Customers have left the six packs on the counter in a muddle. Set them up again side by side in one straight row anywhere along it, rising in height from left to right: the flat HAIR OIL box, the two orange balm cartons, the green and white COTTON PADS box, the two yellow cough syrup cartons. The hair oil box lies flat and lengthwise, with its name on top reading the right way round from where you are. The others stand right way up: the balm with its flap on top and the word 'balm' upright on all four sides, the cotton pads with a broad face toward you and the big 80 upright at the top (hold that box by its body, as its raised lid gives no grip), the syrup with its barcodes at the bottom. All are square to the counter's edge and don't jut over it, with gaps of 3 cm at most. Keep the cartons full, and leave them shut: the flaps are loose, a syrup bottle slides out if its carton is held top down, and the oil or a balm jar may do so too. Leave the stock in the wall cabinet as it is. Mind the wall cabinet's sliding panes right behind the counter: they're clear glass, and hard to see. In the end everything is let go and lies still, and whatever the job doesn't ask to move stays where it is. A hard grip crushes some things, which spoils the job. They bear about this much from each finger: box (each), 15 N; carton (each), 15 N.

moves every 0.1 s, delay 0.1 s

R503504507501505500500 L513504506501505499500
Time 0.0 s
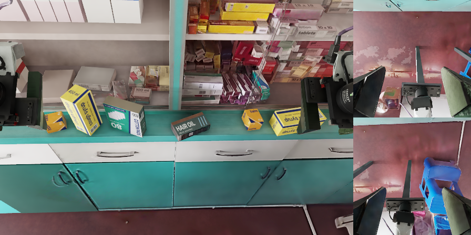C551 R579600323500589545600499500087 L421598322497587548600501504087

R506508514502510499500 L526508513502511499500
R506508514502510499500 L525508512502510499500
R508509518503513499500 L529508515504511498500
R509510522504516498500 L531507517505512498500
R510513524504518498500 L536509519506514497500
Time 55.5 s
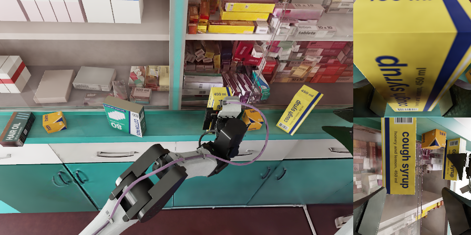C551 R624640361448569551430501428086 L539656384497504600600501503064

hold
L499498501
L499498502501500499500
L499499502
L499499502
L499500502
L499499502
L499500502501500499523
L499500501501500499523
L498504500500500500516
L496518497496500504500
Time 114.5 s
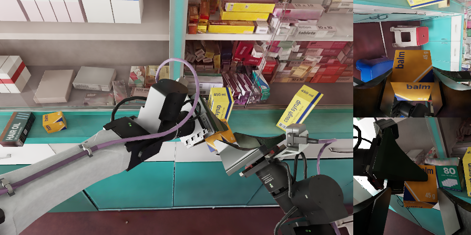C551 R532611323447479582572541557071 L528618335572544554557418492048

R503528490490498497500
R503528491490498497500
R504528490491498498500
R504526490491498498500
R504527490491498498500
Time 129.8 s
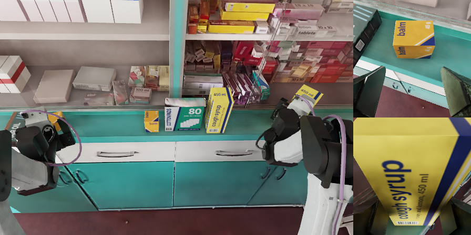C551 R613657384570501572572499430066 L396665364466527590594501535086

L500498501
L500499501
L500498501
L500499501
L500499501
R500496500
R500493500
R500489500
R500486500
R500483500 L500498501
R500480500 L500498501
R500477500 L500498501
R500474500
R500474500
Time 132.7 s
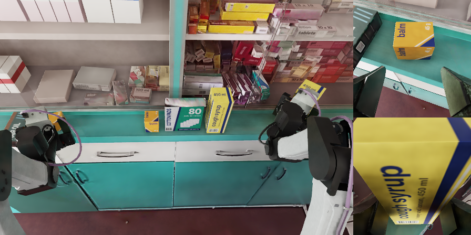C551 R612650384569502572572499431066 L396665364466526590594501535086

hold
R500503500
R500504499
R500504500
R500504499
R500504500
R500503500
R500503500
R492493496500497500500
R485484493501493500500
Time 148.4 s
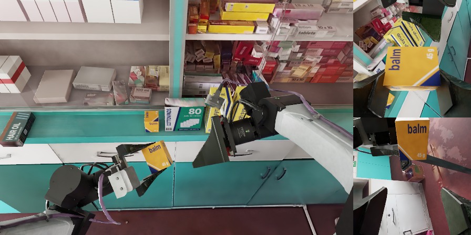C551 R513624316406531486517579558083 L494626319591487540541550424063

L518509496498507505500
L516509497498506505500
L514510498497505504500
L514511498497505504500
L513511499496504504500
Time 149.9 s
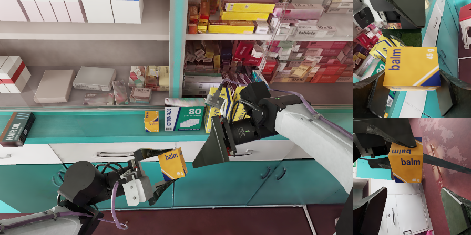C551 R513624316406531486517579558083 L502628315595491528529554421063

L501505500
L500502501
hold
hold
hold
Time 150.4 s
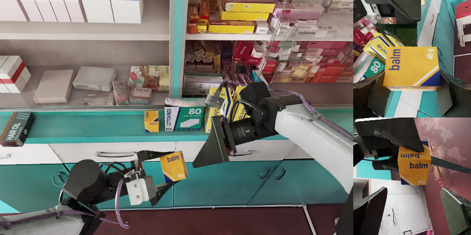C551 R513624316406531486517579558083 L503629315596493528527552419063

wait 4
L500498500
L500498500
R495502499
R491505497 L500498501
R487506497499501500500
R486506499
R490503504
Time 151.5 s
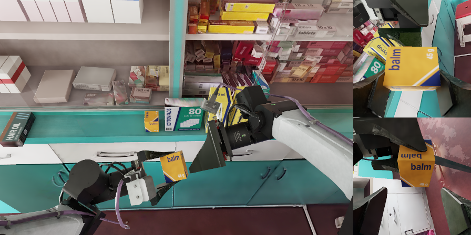C551 R510626313406530484516581557083 L503629315596493528527553420063

R494501507
R497500509
R499501507
R499502506
R500502505
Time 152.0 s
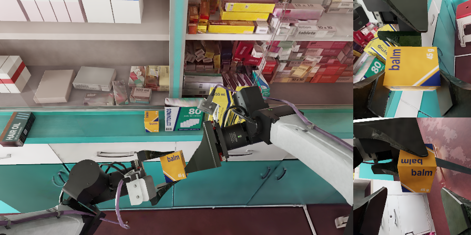C551 R508626314405529486517581557083 L503629315596492528528553420063

R493504502
R487506500
R488505499
R488503500
R489502502
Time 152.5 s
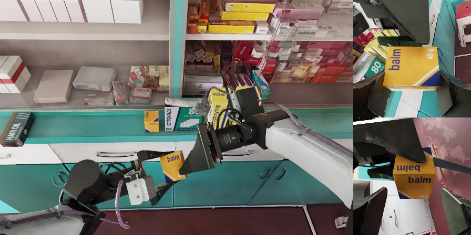C551 R505628313406530486518581556083 L503629315596492528528553420063

R488502500
R491502501
R492501502
R492501502
R491502501
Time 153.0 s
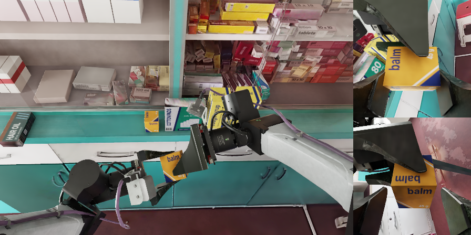C551 R501629313406530486518581556083 L503629315596492528528553420063

R493501501
R494501502
R495502502
R496502501501500500495
R497501501501500500495
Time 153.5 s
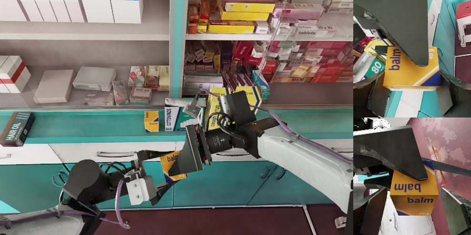C551 R499630313406530486518581556081 L503629315596492528528553420063

R499501502501500500493
R499501502501500500493
R499501501501500500493
R499501501501500500493
R499501501501500500493
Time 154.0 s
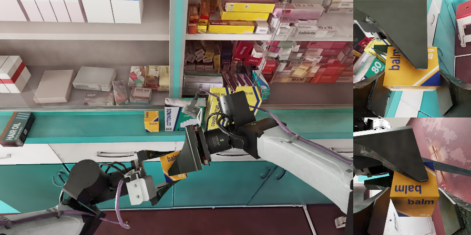C551 R499629313406530486517581557068 L503629315596492528528553420063

R499501501501500500493
R500501501500500500493
R500501501500500500493
R500501500500500500493
R500501500500500500493
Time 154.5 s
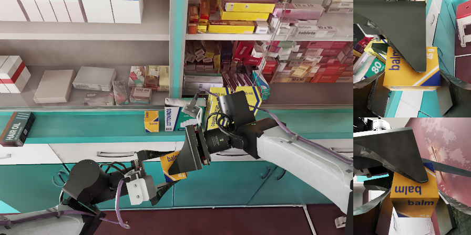C551 R499629313406530486517580557056 L503629315596492528528553420064

R500501500500500500493
R500502500499500500493
R500502500499500499493
R500501500499500500493
R500500499499500500493
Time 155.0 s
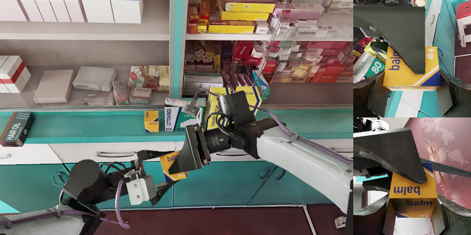C551 R499630313406531487518580557047 L503629315596492528528553420064

R500500499499500500495
R500501499499500500495
R500500499499500500506
hold
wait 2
L500500499499500500522
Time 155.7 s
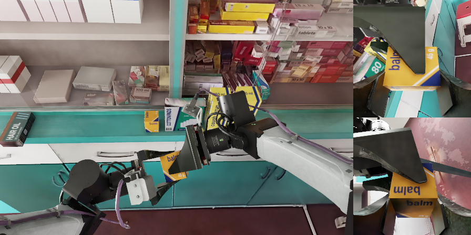C551 R499630313406531487518580557047 L503629315596492528528553420067

L500500500499500500522
L499500499499500500516
L499501499
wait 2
L493502496
L487502494
L480504491
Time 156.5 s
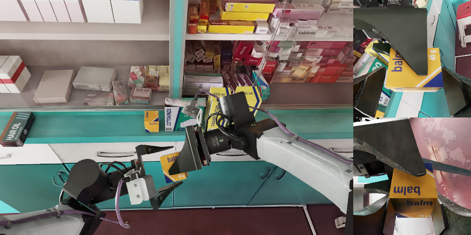C551 R499630313406531487518581556047 L501627316595491529529554421085

L477508488
L480510486498503501500
L488507488499503501500
L490506488499504501500
L491505488499504501500
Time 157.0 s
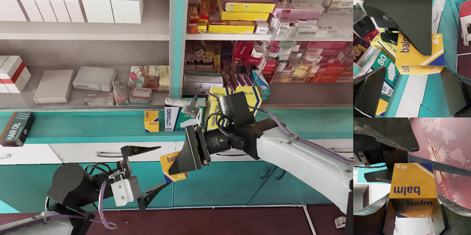C551 R499630313406531487518581556047 L495628315595492530530553421085

L490506488499503501500
L490507488498503501500
L491508488498503501500
L491509488497503501500
L493509488497503501500
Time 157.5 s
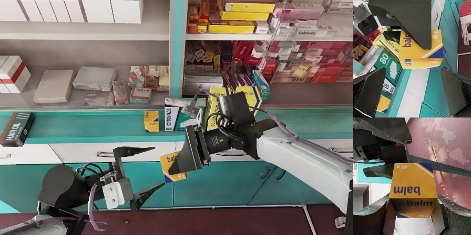C551 R499630313406531487518581556047 L491628314595491530530554421085

L495508489498503500500
L498508491498503500500
L499508492498502501500
L499509493497502501500
L499509493497502501500
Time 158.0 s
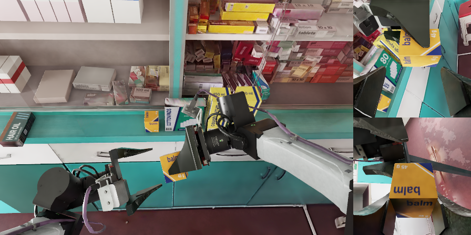C551 R499630313406531487518581556047 L490628313595491529529554421085

L499508494497502501500
L499505497
L500503498
L500502499
hold
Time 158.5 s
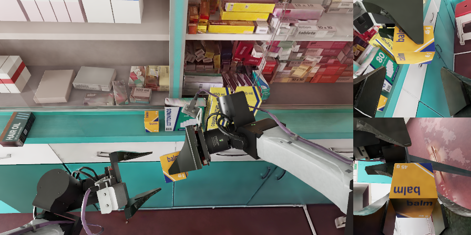C551 R499630313406531487518581556047 L490629311596492527527553420085

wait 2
L486501508496495501500
L473502515493490501500
L475501514494491501500
R496501506503502499500 L475504514491491501500
R491502512506505497500 L473507516489490502500
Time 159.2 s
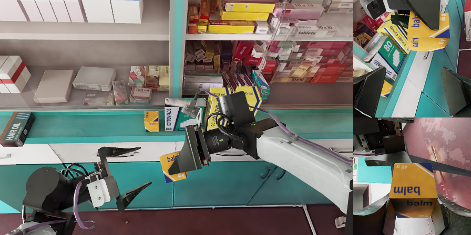C551 R499630313406531487518580556047 L482630315593495538535549420085

R488503516508507497500 L468505519489489502500
R483504523511511495500 L466504521489489502500
R480505529513515495500 L465506521488489502500
R479505531514516495500 L467506519489489502500
R478505535515518495500 L467506518489490502500
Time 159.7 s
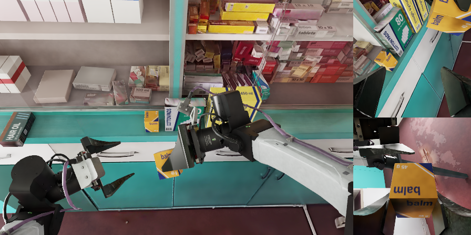C551 R493631318407538498528573562047 L466634325583506556551535421085

R478507537516519495500 L466507518488489502500
R479507536515519496500 L468506517489490502500
R478508538515520496500 L466509517488490502500
R477509540515521496500 L464513518486489502500
R479510540514521496500 L465513517487489502500
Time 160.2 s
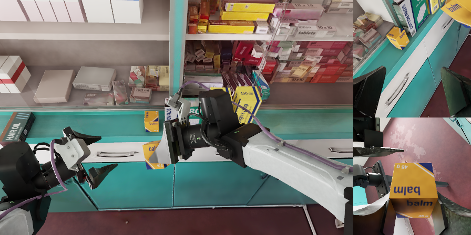C551 R486633324411543516542562566047 L453637331574515566562525425085

R478509541515521497500 L463512517487489503500
R478505544517522498500 L460512516486488503500
R478501543517521499500 L460511516487488503500
R478499544518522499500 L459511515487487503500
R478498544518522500500 L459512514486487503500
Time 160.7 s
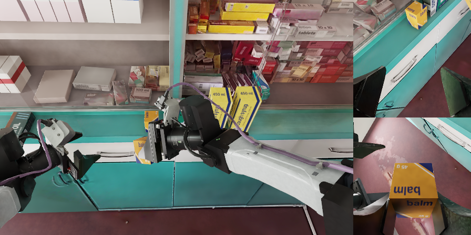C551 R478639333420547537558548565047 L437641338561529574574513434085

R479497543518522500500 L459511514487488503500
R479497543518522501500 L457510514486488504500
R480496543519523501500 L456511513486487504500
R481494543519522502500 L457510512486488504500
R482493542519523502500 L456511511486488504500
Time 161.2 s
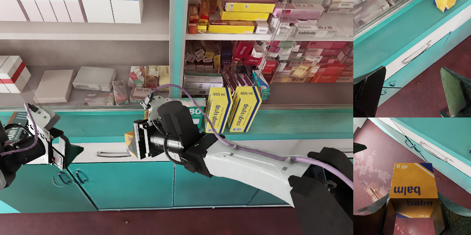C551 R471643340429546553570536562047 L423644343548541577583506445085

R483492542520523502500 L454511511485488503500
R484491541520523502500 L455511510485488503500
R485492540520522502500 L455511509485487503500
R487492540520523502500 L455512508485487503500
R488492539520522502500 L456512508485488503500
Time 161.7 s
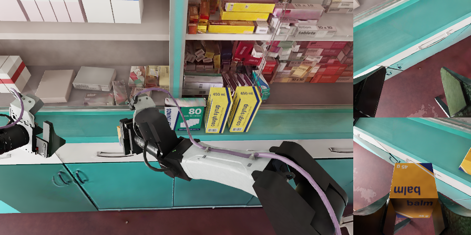C551 R464646349442540571581524554047 L406646349534555576591501459085

R490493539520523502500 L454513507484487503500
R492494538520523501500 L454513506484487502500
R495494537520523502500 L455514505484487502500
R499497537520523502500 L455515504483486501500
R502499538519523502500 L456517504483486501500
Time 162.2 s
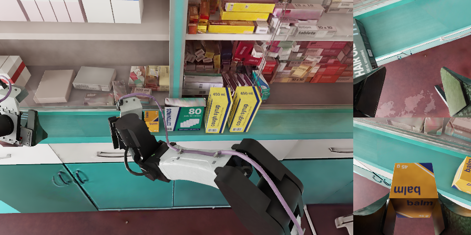C551 R458650360458529586591509541047 L387649355518569570597499476085

R504500537519523502500 L457517503483486501500
R506503537519523501500 L456519502483485501500
R509505536519523501500 L456520500483485501500
R510505533517522501500 L459520499484486500500
R512507529516521502500 L462520498485487500500
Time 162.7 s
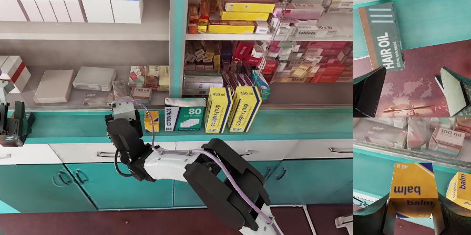C551 R457656370474517595596499527047 L371653359505579561600500491085

R514507526515520503500 L467519496485488500500
R515507523514518503500 L472518496487489500500
R516504517511515503500 L482515495489492500500
R516505514509514504500 L491513493492495499500
R516504512508513505500 L496511494494497499500
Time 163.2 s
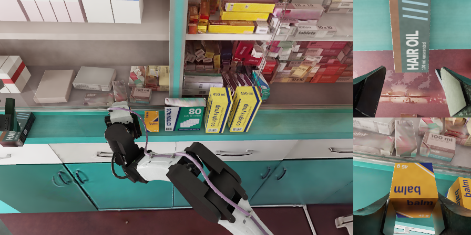C551 R458660376484508598598493516047 L362657360498585553600501502085

R514506511508512505500 L497509496495498499500
R515510509506511504500 L496508497496499499500
R515510507505510504500 L496508498496499500500
R515509506504509504500 L497508498497499500500
R514508505504509505500 L499506498
